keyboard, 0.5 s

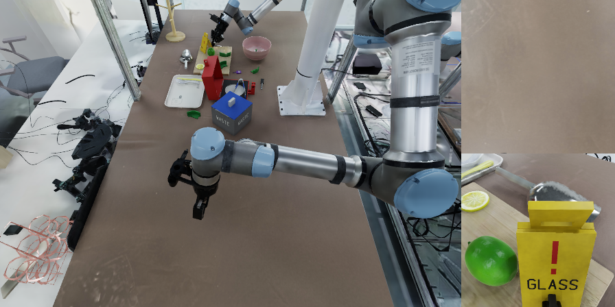R -137 958 1672, -52 76 -40, -61 0 79, 9. L -88 730 323, -11 99 -5, 24 7 97, 87. Camera 1005, 0 81 58, 100 0 0

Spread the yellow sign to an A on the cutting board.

R> z17
